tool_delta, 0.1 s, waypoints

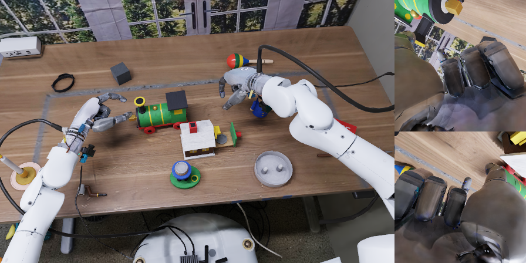R 84 738 538, -21 98 -3, 9 -1 -100, 32, tips -46 -148 227, -42 -188 227, -17 -148 123, 4 -150 118, 19 -160 112. L -219 746 517, 78 51 36, -44 4 90, 42, tips -72 134 225, -72 189 225, -34 144 125, -13 145 122, 3 153 113. Camera 879, 0 86 50, 100 0 0

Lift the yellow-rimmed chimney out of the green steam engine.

R445473501499502496503t500500500i500501500 L500500500500500500499i500500500l500500500
